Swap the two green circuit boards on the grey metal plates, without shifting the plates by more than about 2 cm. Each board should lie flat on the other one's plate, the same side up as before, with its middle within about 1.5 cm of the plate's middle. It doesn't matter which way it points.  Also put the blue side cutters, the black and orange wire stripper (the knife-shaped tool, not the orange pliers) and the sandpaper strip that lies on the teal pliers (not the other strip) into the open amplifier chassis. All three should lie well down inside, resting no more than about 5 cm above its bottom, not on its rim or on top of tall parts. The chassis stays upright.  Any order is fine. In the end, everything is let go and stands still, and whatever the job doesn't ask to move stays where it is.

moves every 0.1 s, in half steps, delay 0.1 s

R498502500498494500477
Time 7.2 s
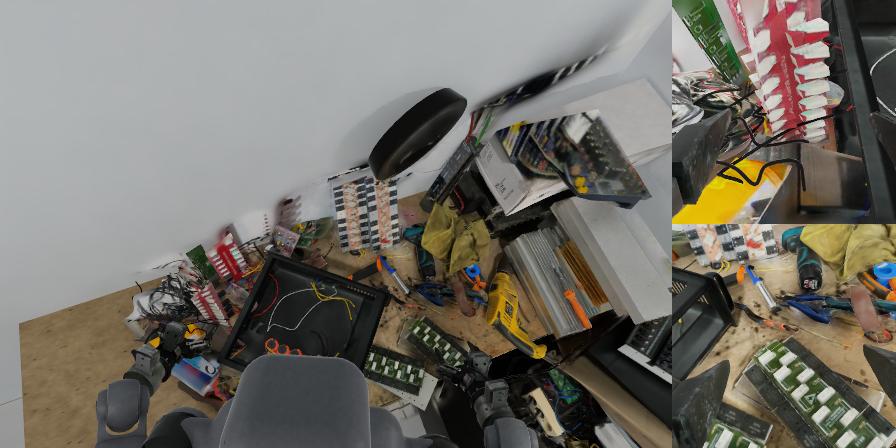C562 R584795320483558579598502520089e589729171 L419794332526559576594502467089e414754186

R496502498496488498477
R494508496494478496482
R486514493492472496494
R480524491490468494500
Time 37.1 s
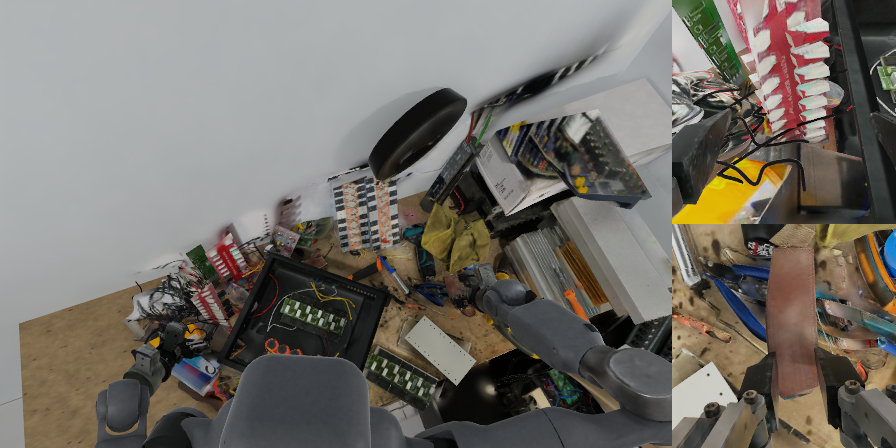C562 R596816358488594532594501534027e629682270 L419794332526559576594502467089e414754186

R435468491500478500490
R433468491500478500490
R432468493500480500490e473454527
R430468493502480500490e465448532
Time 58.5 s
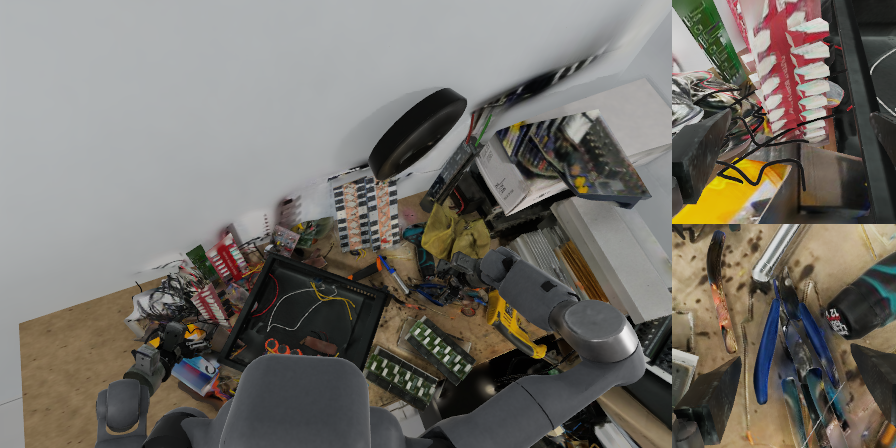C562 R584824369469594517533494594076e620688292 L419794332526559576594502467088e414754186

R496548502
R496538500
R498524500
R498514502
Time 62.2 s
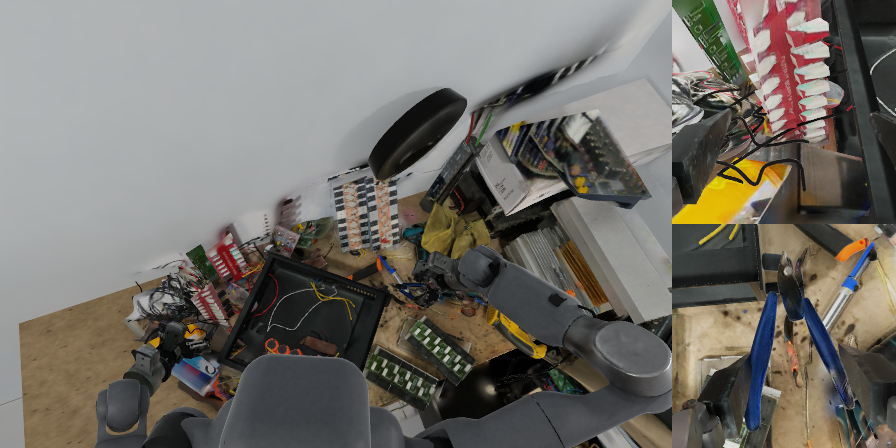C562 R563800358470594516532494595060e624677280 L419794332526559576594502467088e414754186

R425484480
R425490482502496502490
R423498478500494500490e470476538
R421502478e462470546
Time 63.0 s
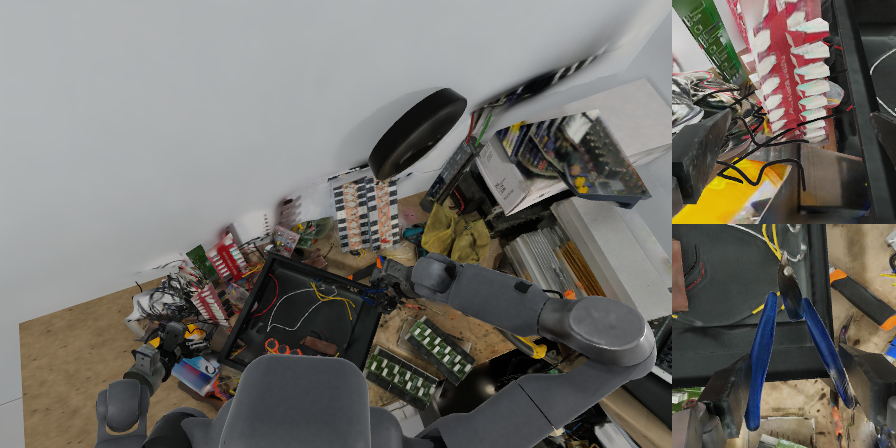C562 R534797352469594516529493595060e615672292 L419794332526559576594502467088e414754186

R423510476500494500490e437468555
R429514477500494498490
R435524475
R433532475500496500490
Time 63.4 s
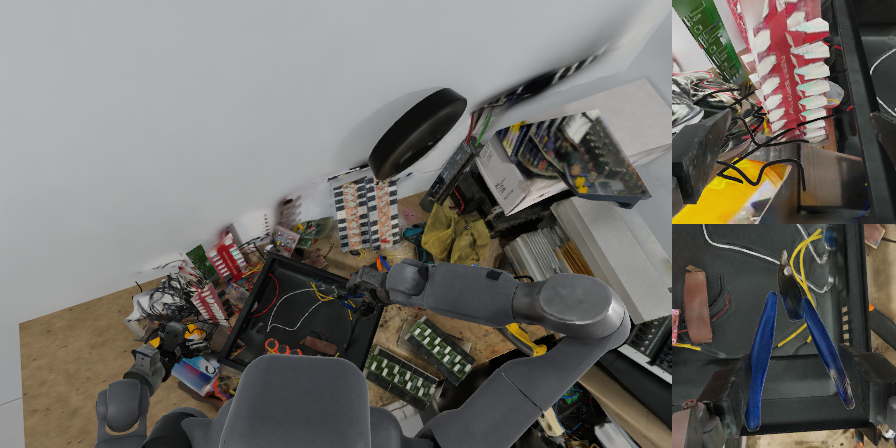C562 R522798349469594516528493596060e606668300 L419794332526559576594502467088e414754186

R443546473e441506555
R453558470498494502490e437510555
R479570475
R495578478
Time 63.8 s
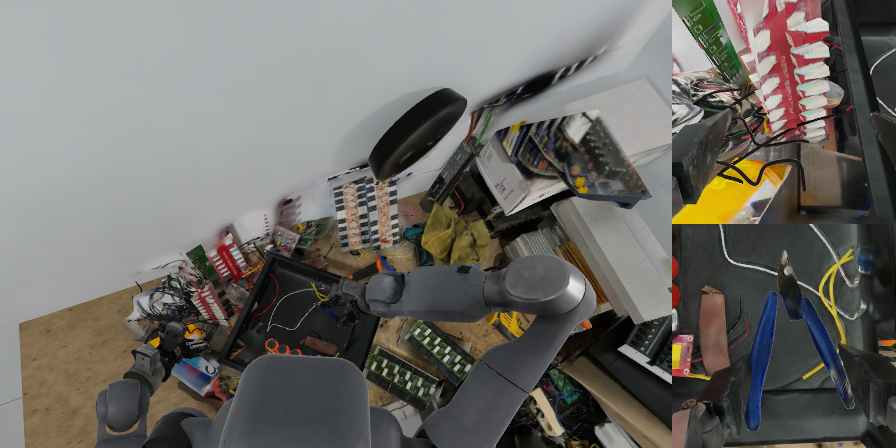C562 R510807344467593516525492596060e596671311 L419794332526559576594502467088e414754186

R499578480
R501572482
R501550488
R500542492
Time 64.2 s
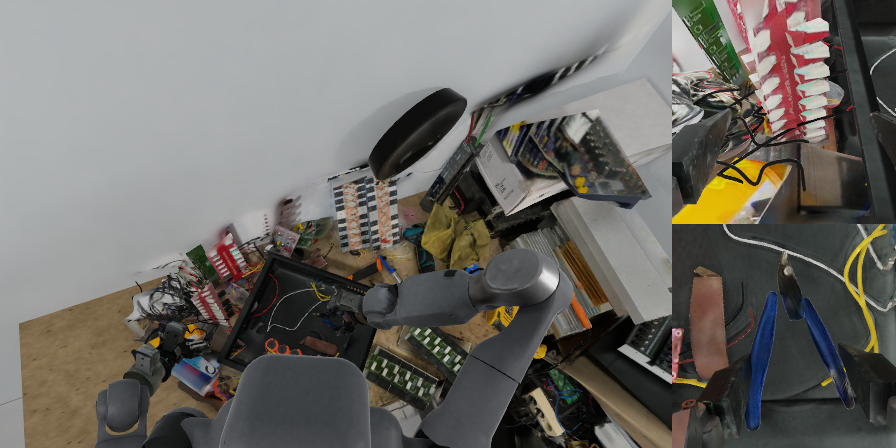C562 R510820342467593516525492597060e592679317 L419794332526559576594502467088e414754186

R498538496
R500538494
R500530494
R500524494
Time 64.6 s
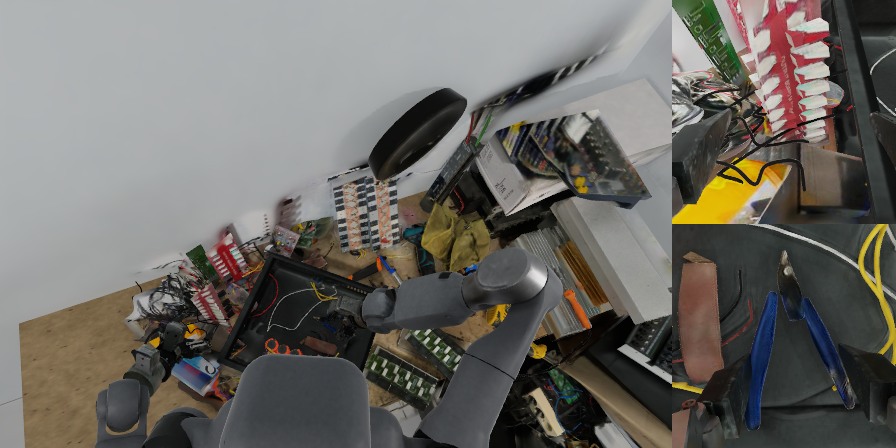C562 R510827341468593515525493597060e591685319 L419794332526559576594502467088e414754186

R500520496
R500518496
R498518498
R498518498
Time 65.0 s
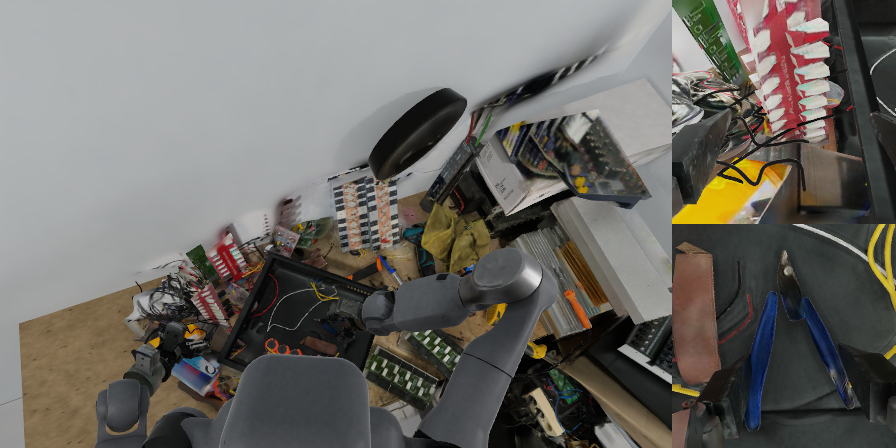C562 R510831341468593515525493597060e590687321 L419794332526559576594502467088e414754186

R498516498
R500512496
R500508496498500500516
R498504498498500500516
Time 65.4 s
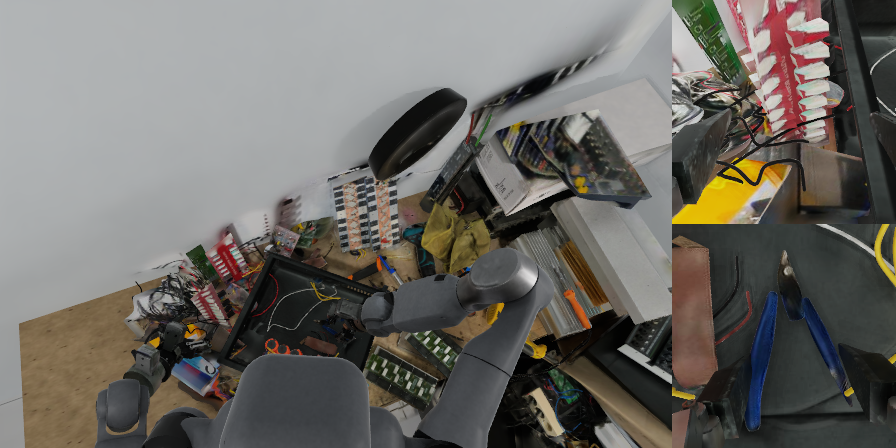C562 R510833341468593515525493597060e589689321 L419794332526559576594502467088e414754186

R498502500500500500515
R498502498500500500506
R498502496
R498502496
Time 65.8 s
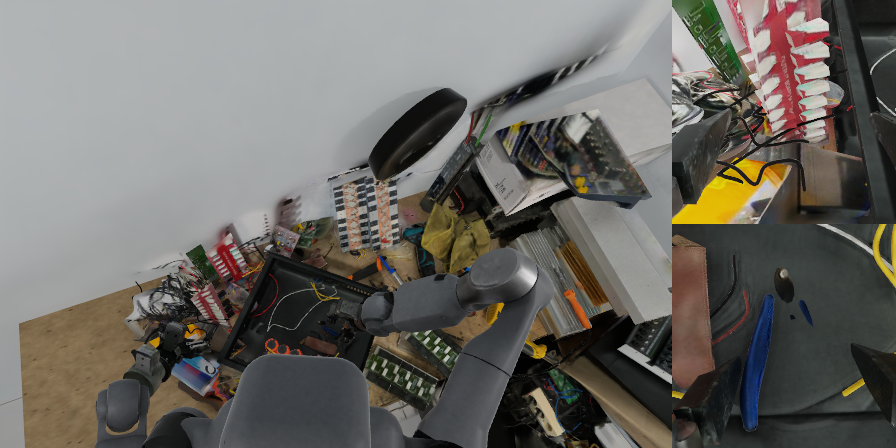C562 R510833341468593515525493596075e589689321 L419794332526559576594502467088e414754186

R498502496
R498502496
R498502496
R498502496
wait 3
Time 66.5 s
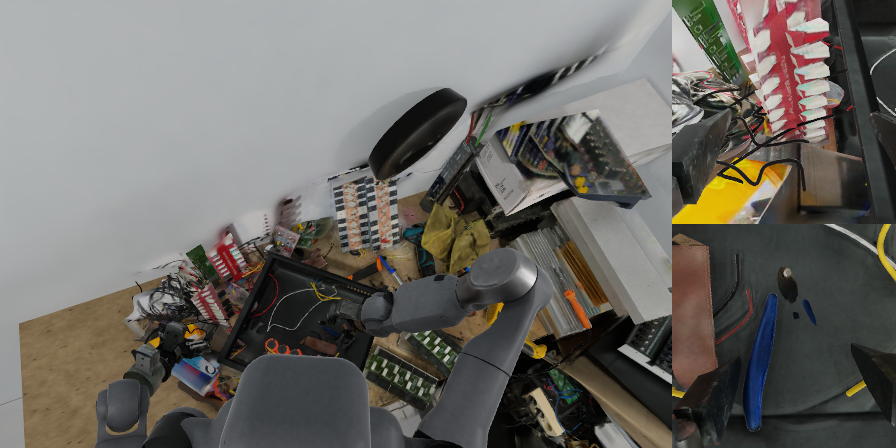C562 R510833340468593515525493597075e590689321 L419794332526559576594502467088e414754186

hold
R506480500
R514460497500498500500
R520438509500494500465
R525428519500490498465
R526426535502486498473
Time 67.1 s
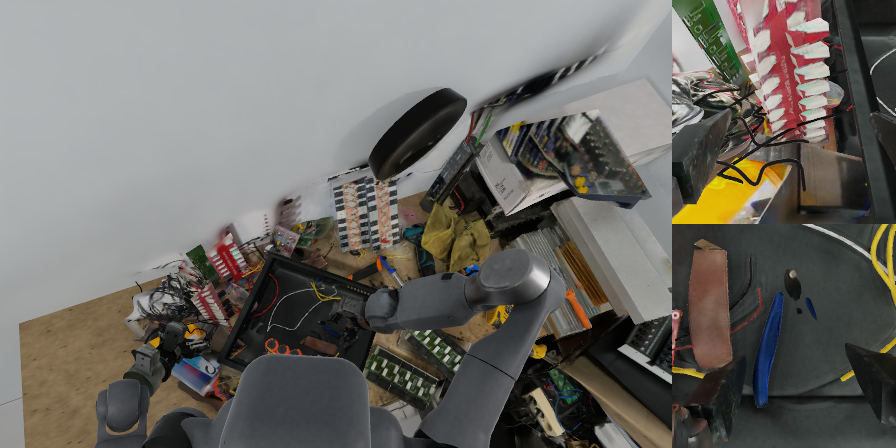C562 R512825339467594512522495597060e592683318 L419794332526559576594502467088e414754186

R524430541502482500490e518444465
R526434549502482500500e517454469
R525436553502484498500
R527442559504482498500
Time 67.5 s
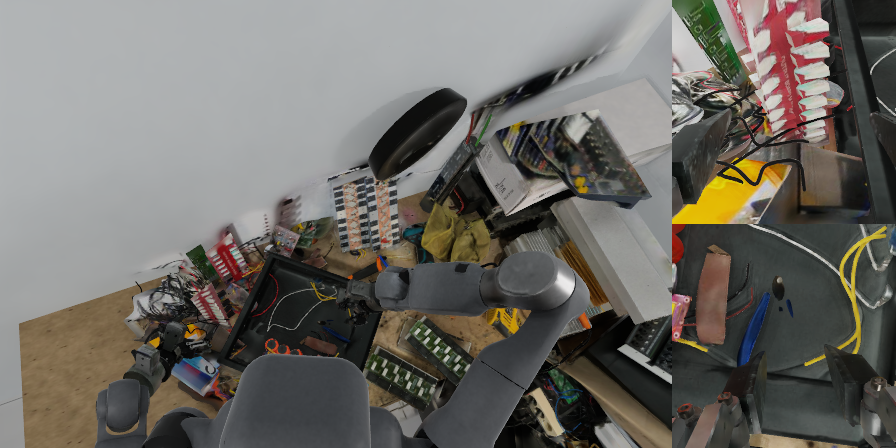C562 R515812345466594506508496600041e595672312 L419794332526559576594502467088e414754186

R529448561504480498500
R535460566502480498500
R536466572502480498500
R540480576502480498500
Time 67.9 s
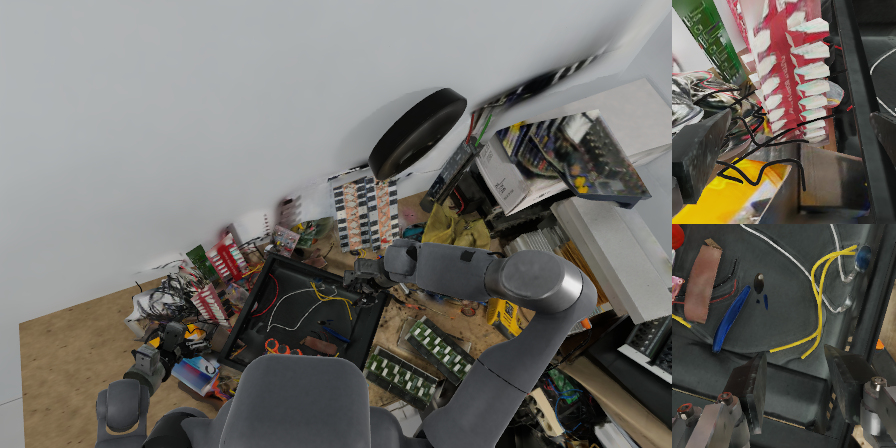C562 R520803354466594501492496600041e593667310 L419794332526559576594502467088e414754186

R540488576502480498500
R542502574500480496500
R542508572500478496500
R541516570500476496500e483544531
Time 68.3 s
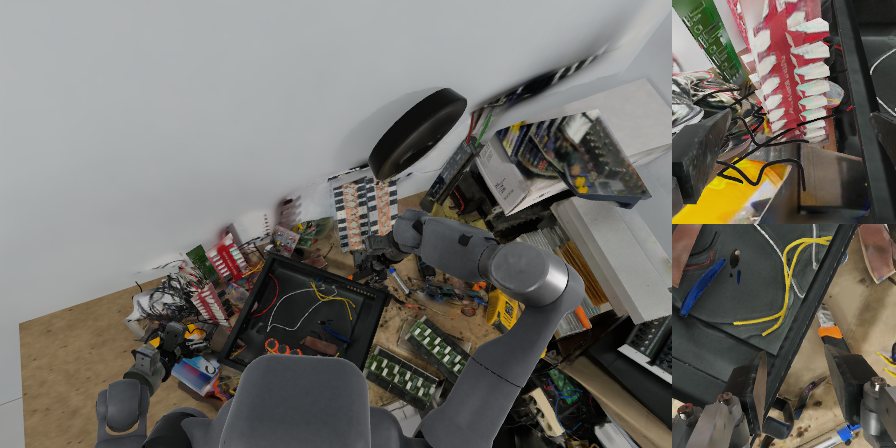C562 R526801366467594496478497598041e590668313 L419794332526559576594502467088e414754186

R543520568500478498500e483550531
R537524568500478500500
R539526568502476496500
R535538560502478496500
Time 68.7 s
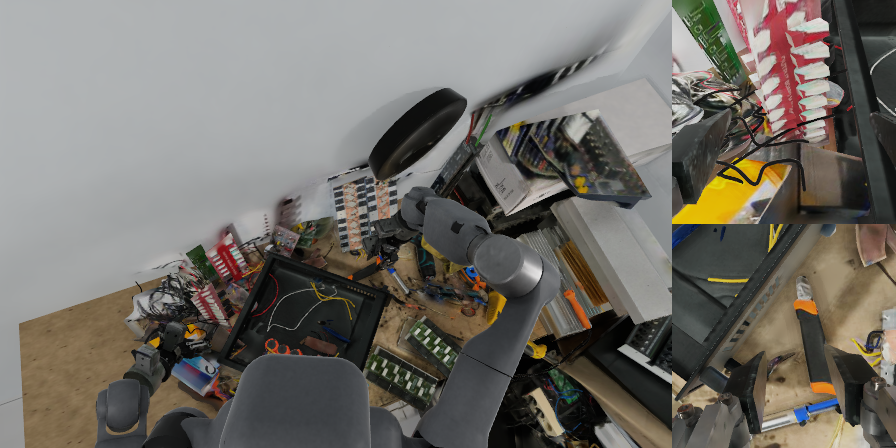C562 R533804378469594489461498592041e586676319 L419794332526559576594502467088e414754186

R527544553500482498500
R520534531500490498500
R511532519500496498500
R505532512500496498500
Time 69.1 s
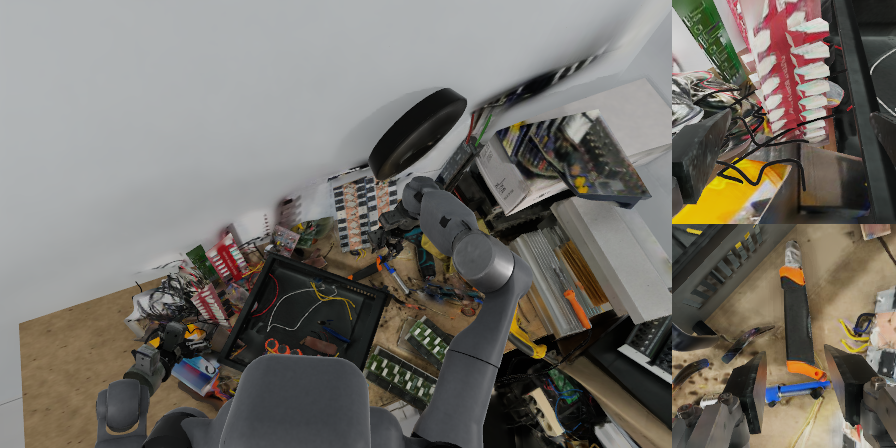C562 R538811387472595485449499586041e580687325 L419794332526559576594502467088e414754186

R504536508e498540508
R504532506500498500500e504536504
R502518506
R504514504
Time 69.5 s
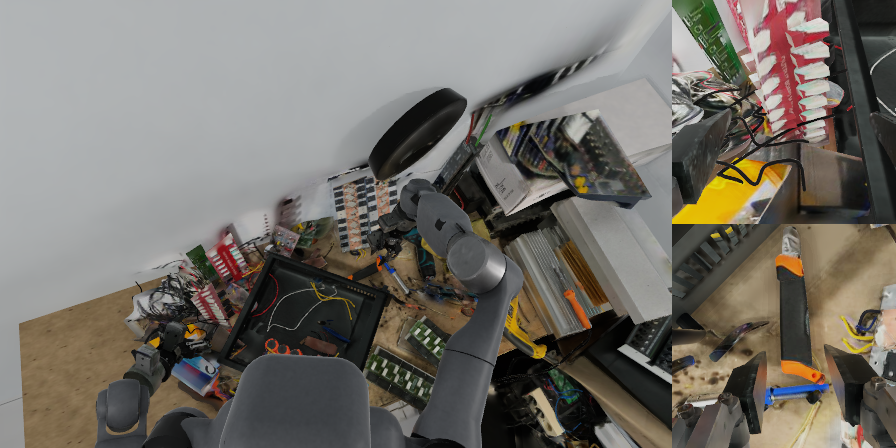C562 R538818388473595484447499585041e578694327 L419794332526559576594502467088e414754186

R504512504
R502514500
R502514500
R502514500
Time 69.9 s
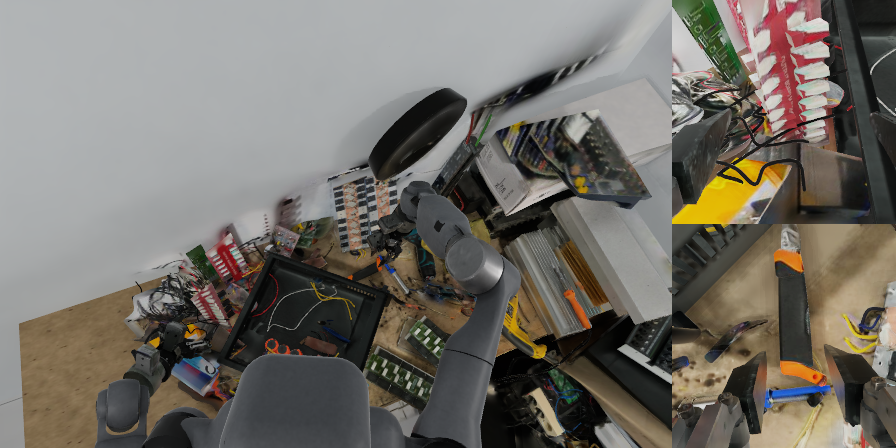C562 R538820388472595484447499585041e578696327 L419794332526559576594502467088e414754186

R502514502e508518500
R502510502e510516498
hold
R504500502
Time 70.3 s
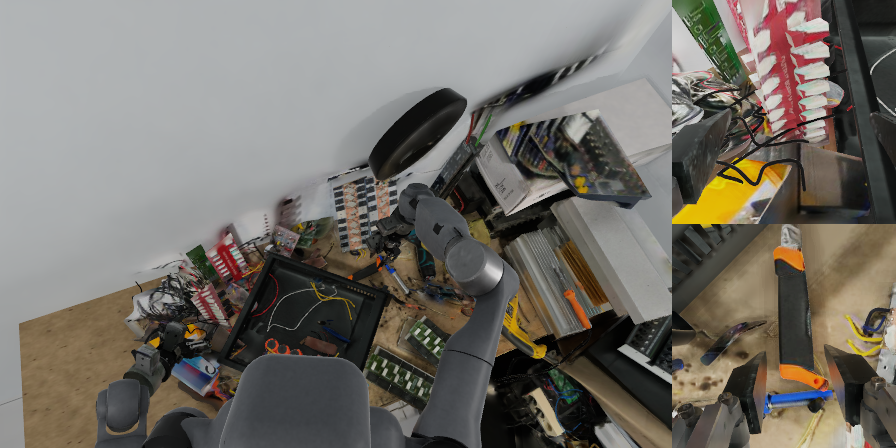C562 R538823388473595484447499585041e579699327 L419794332526559576594502467088e414754186

R506500502
R506500502
R506500502
R506500502
R504500502
hold
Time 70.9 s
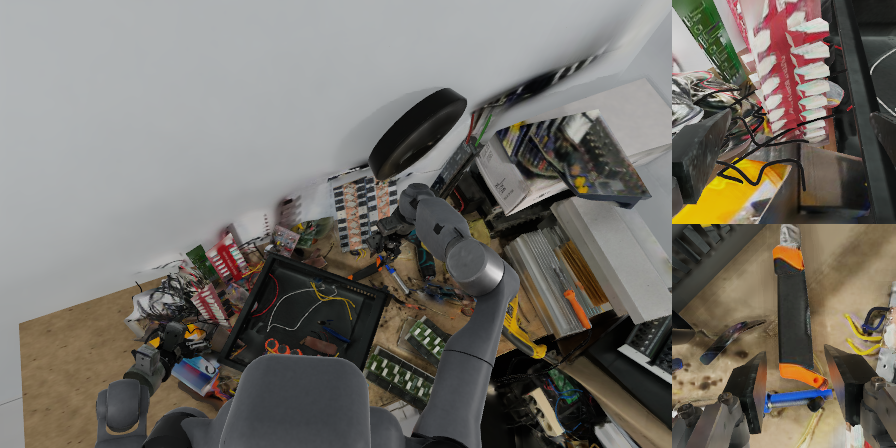C562 R538823388472595484447499585041e579699327 L419794332526559576594502467088e414754186

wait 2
R498516500500502498500
R494534498500506498500
R488550495498508500500
R488556491498506500500
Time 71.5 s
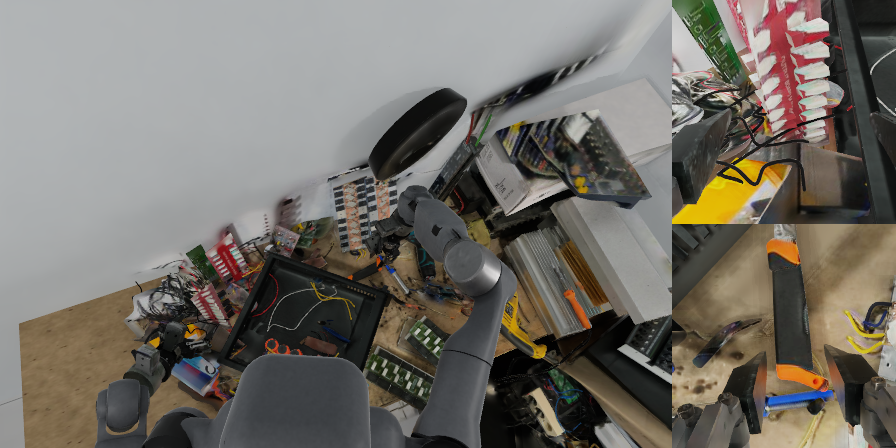C562 R538827389473595485450499586041e578701328 L419794332526559576594502467088e414754186

R488550493
R488540493
R494524496
R496514498
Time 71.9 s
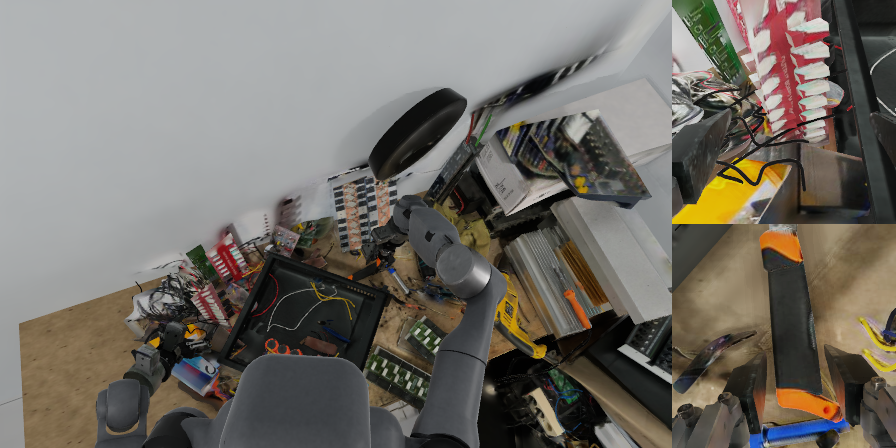C562 R535835387472595485452499587041e576707328 L419794332526559576594502467088e414754186

R498506500500500500460
R498502500500500500460e506506498
R500500500500500500468
R500500498500500500470
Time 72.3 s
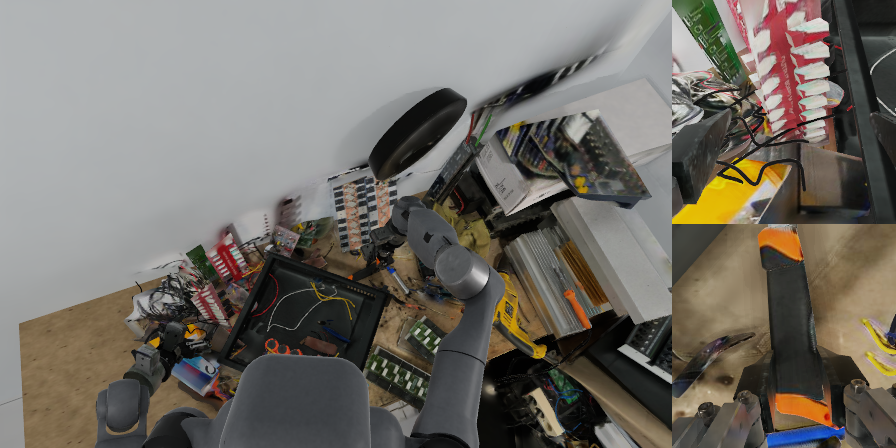C562 R535836388473595485451499587030e576708329 L419794332526559576594502467088e414754186

R500500498500500500470
R500500498500500500470
R500486500
R500470500
R502448508
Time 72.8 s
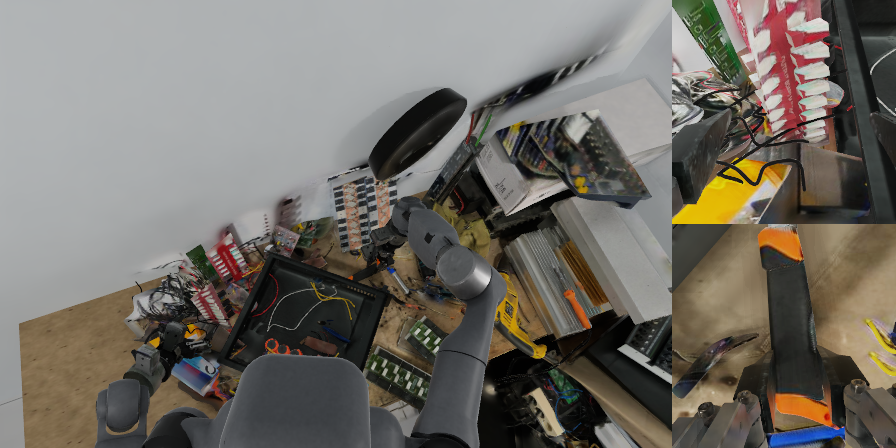C562 R535836387473595485452500587030e577708328 L419794332526559576594502467088e414754186

R505436516
R505444518
R503458514
R500478506
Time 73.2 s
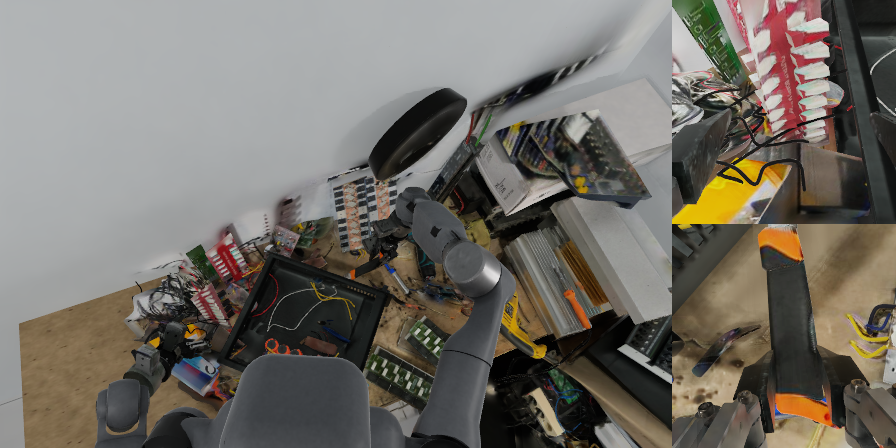C562 R537826389473595485452500587030e579702328 L419794332526559576594502467088e414754186

R498488504
R496494502
R496494502
R496494502
R496494504
R498496504
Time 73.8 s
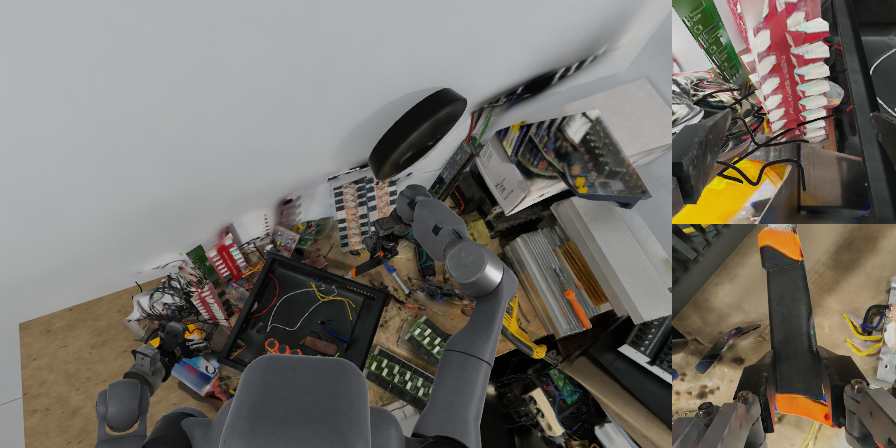C562 R537824389473595485452500587030e579701327 L419794332526559576594502467088e414754186

hold
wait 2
R494486500500506500490
R488476501500514500490
R478456501500524500490
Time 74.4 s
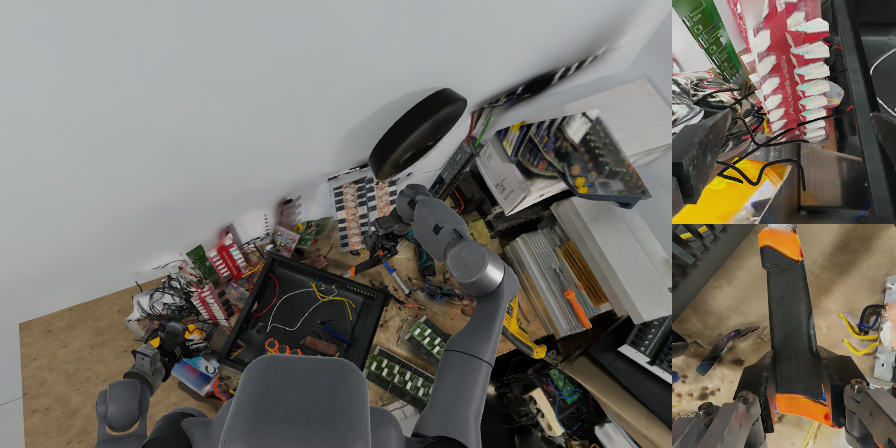C562 R537824389473595485453500588030e579700327 L419794332526559576594502467088e414754186

R474444499500530500490
R468436500502532502490
R468434498502532502490
R465436490500532500490
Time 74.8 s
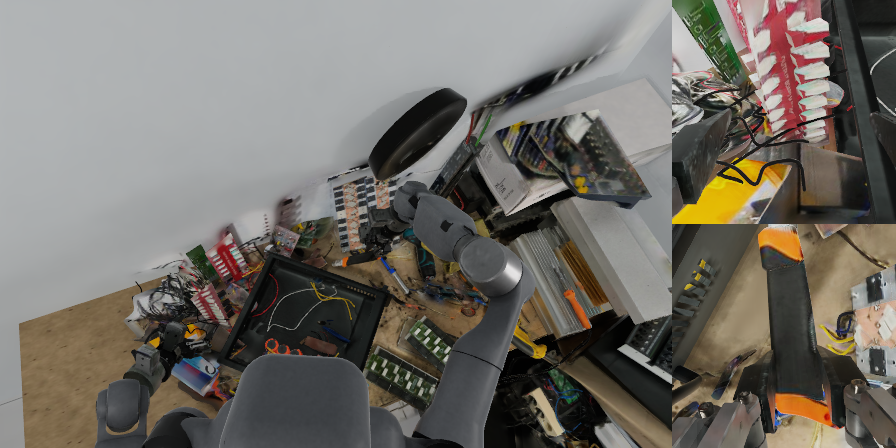C562 R531813390470595493476500597030e584690324 L419794332526559576594502467088e414754186

R459438486500532500490
R453446476500530502490
R452454466500528502490
R452468456500524500490
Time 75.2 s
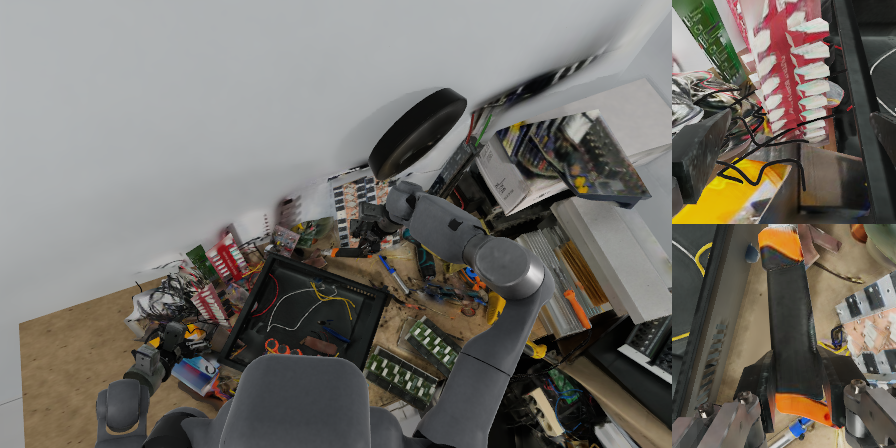C562 R524802387469595500500500600030e588682320 L419794332526559576594502467088e414754186

R450476450500520500490
R447488442500514500490
R451496440500512502490
R451502438498510502490
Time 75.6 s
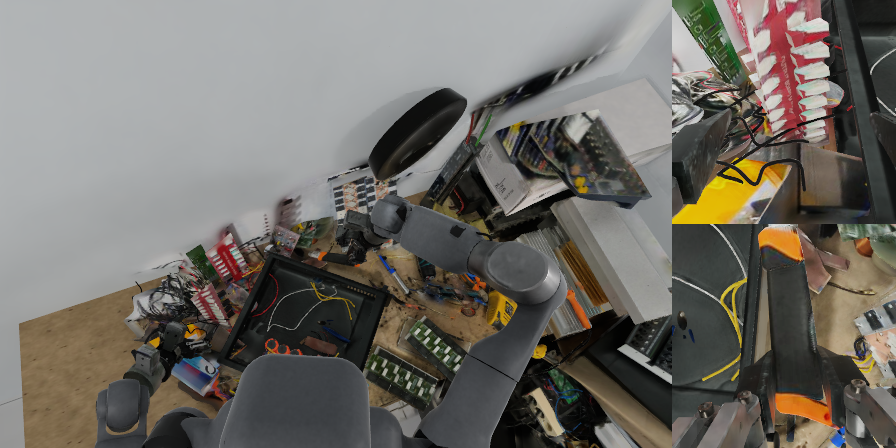C562 R515798380470595505514499599030e591678317 L419794332526559576594502467088e414754186

R455504438498508500490e486474499
R453506440500508500490e474468501
R459508440500508498490
R459512440500508498490
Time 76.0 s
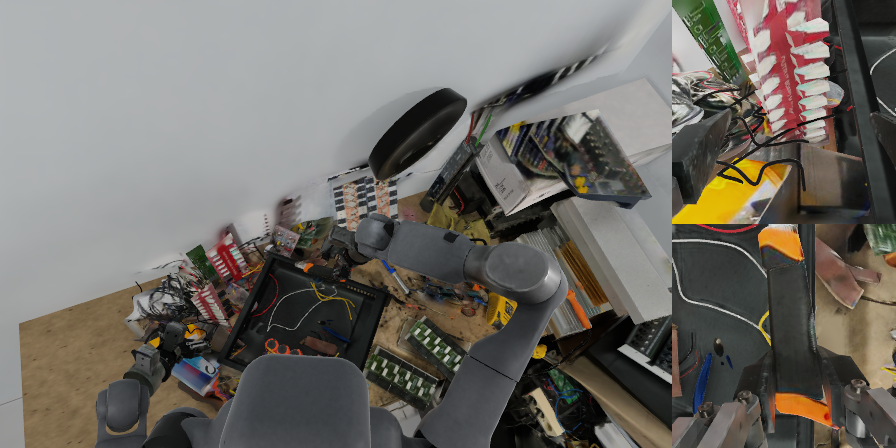C562 R505798368469595508523499597030e589674317 L419794332526559576594502467088e414754186

R453514440500508500490e468482510
R451524438498508500490e453480514
R461530446500506496490
R464544458500506498490
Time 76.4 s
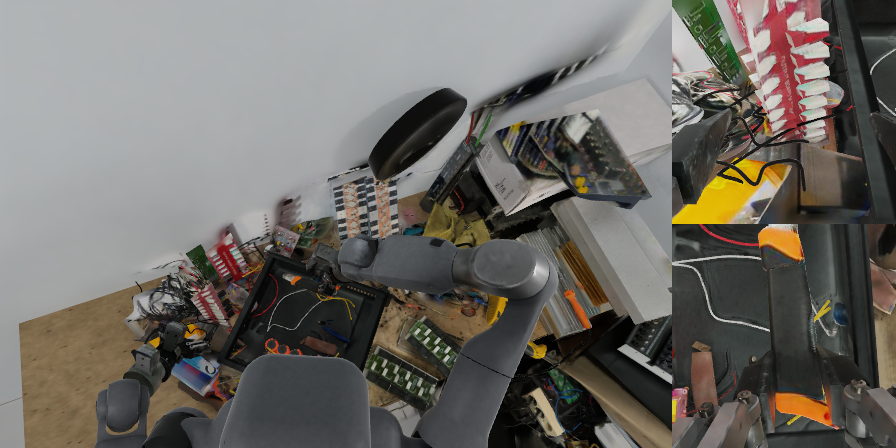C562 R496801358470595511531499595030e583672319 L419794332526559576594502467088e414754186

R462556464498504500490e447516529
R473566479e443520529
R488572499
R499574512
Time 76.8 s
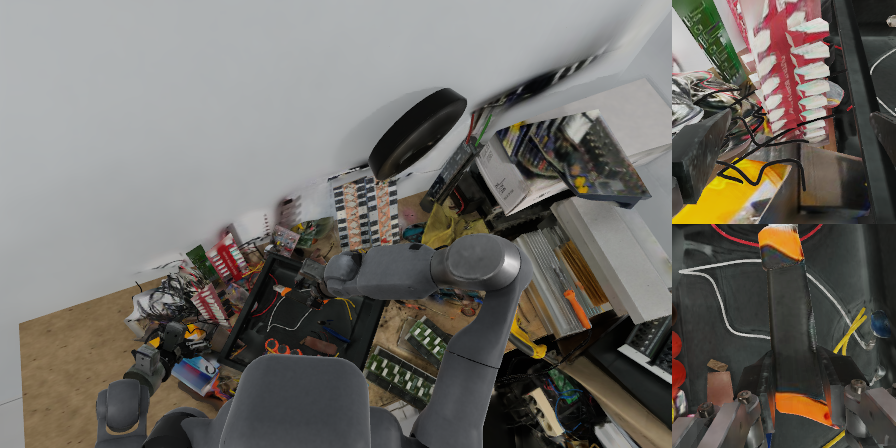C562 R489809353470595511533500594030e575675323 L419794332526559576594502467088e414754186

R496570508498502498490
R498550506
R500540502
R500536502
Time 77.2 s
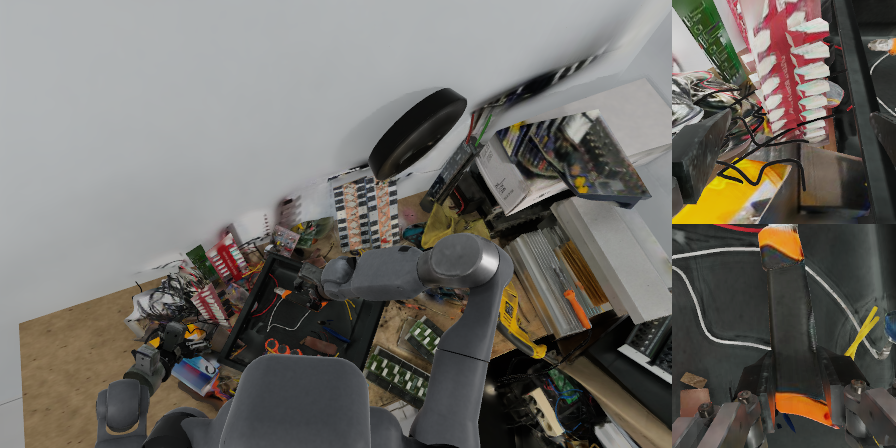C562 R488821355471595511534500594030e571683327 L419794332526559576594502467088e414754186

R502536498
R502532498
R502526500e506528504
R502522498e508526504
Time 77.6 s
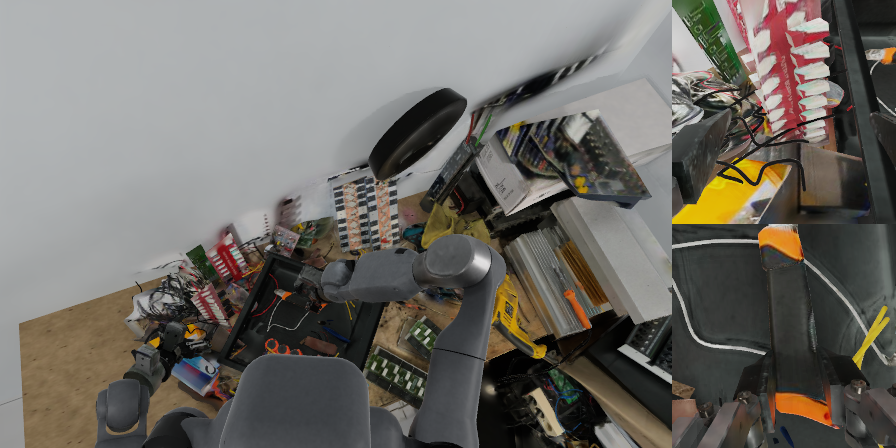C562 R488827356471595511534500594030e569687329 L419794332526559576594502467088e414754186

R500516498
R500516500
R500516502
R500516498
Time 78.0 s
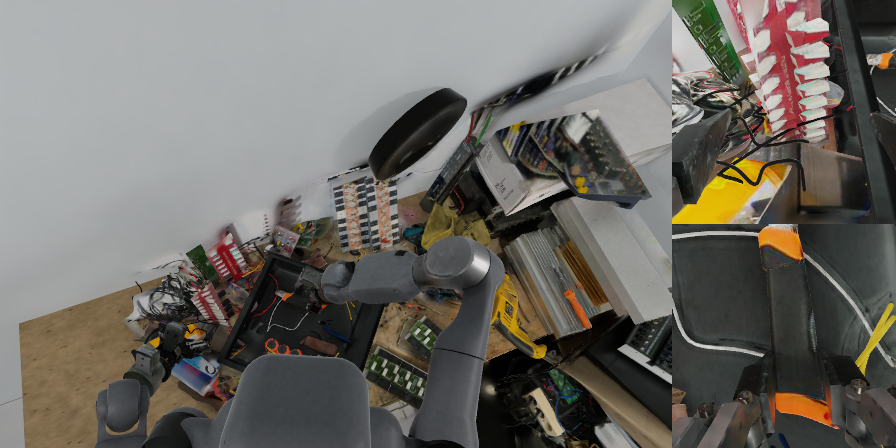C562 R488830356471595511534500594030e570691329 L419794332526559576594502467088e414754186

R502512496500500500516
R502508496500500500516
R502504498500500500515
R504506496500500498506
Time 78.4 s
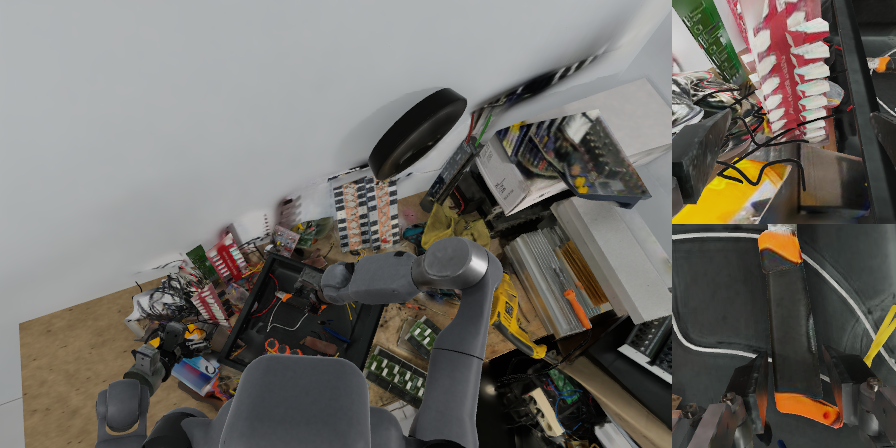C562 R488832356470595511535500594042e569692330 L419794332526559576594502467088e414754186

R504506496
R502504496e508510500
R500504494e508510500
R500502496
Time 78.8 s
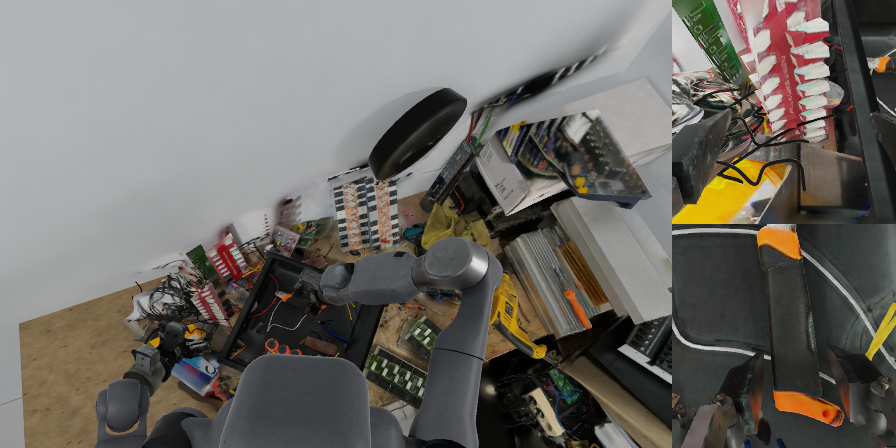C562 R488832356471595511534499594045e570693330 L419794332526559576594502467088e414754186

hold
R502502498
R502502496
R502502496
R502502496
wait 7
R504484500
R510468498
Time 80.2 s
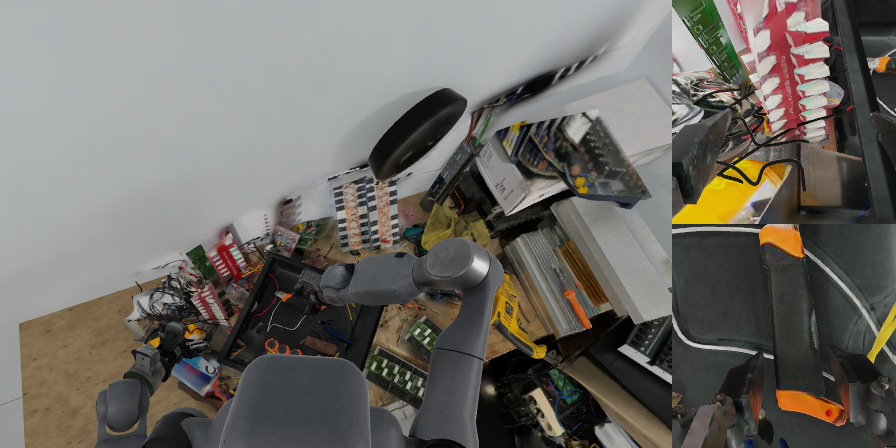C562 R488832355471595511534500594045e571693329 L419794332526559576594502467088e414754186

R510436500
R510416500
R502398504
R498390506
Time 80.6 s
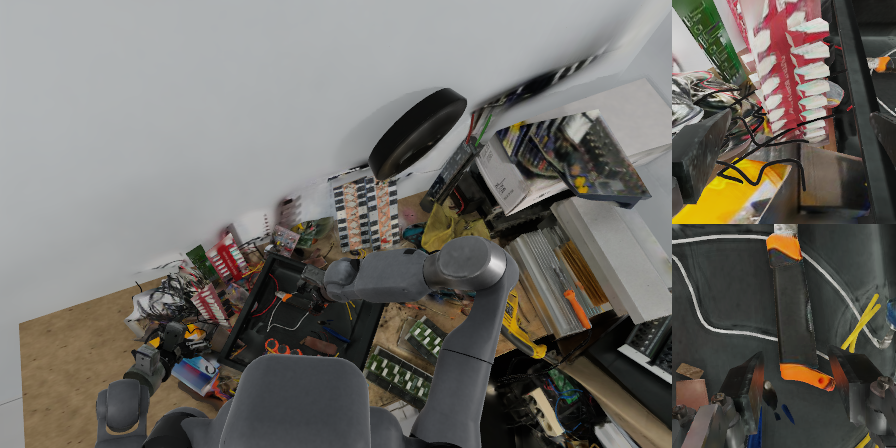C562 R491820354472595510535500594045e575684326 L419794332526559576594502467088e414754186

R494396506e500410468
R494406506e490410468
R500432508
R502452506
